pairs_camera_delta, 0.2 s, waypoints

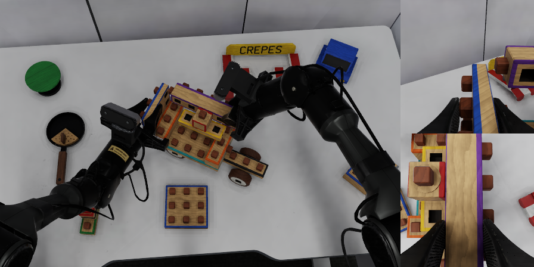R 61 -42 838, -47 15 87, 43 -83 37, 32. L -102 -54 880, 41 -71 58, 91 38 -17, 27. Camera 940, 0 -40 -92

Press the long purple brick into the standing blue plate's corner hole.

R: position x=-1 y=+3 z=+2 rotation rx=-0.3 ry=+0.0 rz=-0.4 grip=-32 | L: position x=+0 y=+0 z=+0 rotation rx=-0.1 ry=+0.0 rz=+0.0 grip=-26
